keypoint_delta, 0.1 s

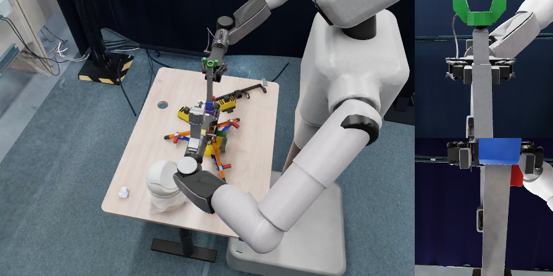R 12 733 795, -21 -3 -98, 98 1 -21, 18. L 4 833 753, 21 0 98, 98 1 -21, 45. Camera 1121, 0 80 60, 100 0 0

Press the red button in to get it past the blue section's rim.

R500500500513500498487500503 L502500511504501499496501502
